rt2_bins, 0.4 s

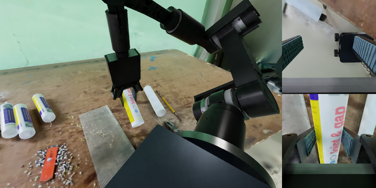R 358 -314 123, 14 -18 -97, -49 -87 9, 44. L 372 431 140, 1 -2 -100, -1 -100 2, 84. Base. Head -52 35. Camera 83 -43 435, 49 -64 -59, -79 -61 0

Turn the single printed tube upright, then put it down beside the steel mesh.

0 81 138 103 176 185 153 255 128 128 128 128 128 128 0 128 128 128 128 128
